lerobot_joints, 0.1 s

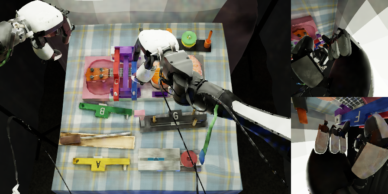R joints -16 -87 78 105 31 -134, 523 41 92, -8 81 -58, -99 -1 12, 40, tips 41 107 71, 45 46 83, 26 79 3, 39 82 -12, 57 74 -22. L joints 16 -65 105 98 -31 -44, 569 244 123, -21 -45 -87, 91 -42 0, 26, tips 23 -99 80, 24 -51 85, 19 -76 14, 35 -76 4, 52 -75 -7. Camera 151 -9 869, 34 3 -94, 1 -100 -3
{"right_j1.pos": -15.7, "right_j2.pos": -86.8, "right_j3.pos": 78.4, "right_j4.pos": 104.8, "right_j5.pos": 30.8, "right_j6.pos": -133.6, "right_grip.pos": 43, "right_thumb_x.pos": 40.6, "right_thumb_y.pos": 107.5, "right_thumb_z.pos": 71.2, "right_index_x.pos": 44.8, "right_index_y.pos": 45.7, "right_index_z.pos": 83.4, "right_middle_x.pos": 25.8, "right_middle_y.pos": 79.3, "right_middle_z.pos": 3.4, "right_ring_x.pos": 39.1, "right_ring_y.pos": 81.9, "right_ring_z.pos": -12.1, "right_little_x.pos": 56.7, "right_little_y.pos": 73.7, "right_little_z.pos": -21.6, "left_j1.pos": 16.1, "left_j2.pos": -64.6, "left_j3.pos": 104.7, "left_j4.pos": 98.2, "left_j5.pos": -30.9, "left_j6.pos": -44.2, "left_grip.pos": 27, "left_thumb_x.pos": 23.4, "left_thumb_y.pos": -98.8, "left_thumb_z.pos": 80.2, "left_index_x.pos": 23.9, "left_index_y.pos": -50.7, "left_index_z.pos": 84.5, "left_middle_x.pos": 18.7, "left_middle_y.pos": -76.0, "left_middle_z.pos": 14.2, "left_ring_x.pos": 35.1, "left_ring_y.pos": -75.6, "left_ring_z.pos": 3.7, "left_little_x.pos": 51.8, "left_little_y.pos": -74.8, "left_little_z.pos": -7.0}

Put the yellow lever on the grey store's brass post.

{"right_j1.pos": -15.3, "right_j2.pos": -86.2, "right_j3.pos": 78.0, "right_j4.pos": 105.4, "right_j5.pos": 30.8, "right_j6.pos": -134.3, "right_grip.pos": 53, "right_thumb_x.pos": 40.5, "right_thumb_y.pos": 108.6, "right_thumb_z.pos": 71.4, "right_index_x.pos": 44.7, "right_index_y.pos": 44.6, "right_index_z.pos": 83.6, "right_middle_x.pos": 25.8, "right_middle_y.pos": 79.3, "right_middle_z.pos": 3.4, "right_ring_x.pos": 39.1, "right_ring_y.pos": 81.9, "right_ring_z.pos": -12.1, "right_little_x.pos": 56.7, "right_little_y.pos": 73.7, "right_little_z.pos": -21.6, "left_j1.pos": 16.1, "left_j2.pos": -64.6, "left_j3.pos": 104.7, "left_j4.pos": 98.2, "left_j5.pos": -30.9, "left_j6.pos": -44.2, "left_grip.pos": 33, "left_thumb_x.pos": 23.4, "left_thumb_y.pos": -98.4, "left_thumb_z.pos": 80.1, "left_index_x.pos": 23.9, "left_index_y.pos": -51.5, "left_index_z.pos": 84.2, "left_middle_x.pos": 18.7, "left_middle_y.pos": -76.0, "left_middle_z.pos": 14.2, "left_ring_x.pos": 35.1, "left_ring_y.pos": -75.6, "left_ring_z.pos": 3.6, "left_little_x.pos": 51.8, "left_little_y.pos": -74.8, "left_little_z.pos": -7.0}
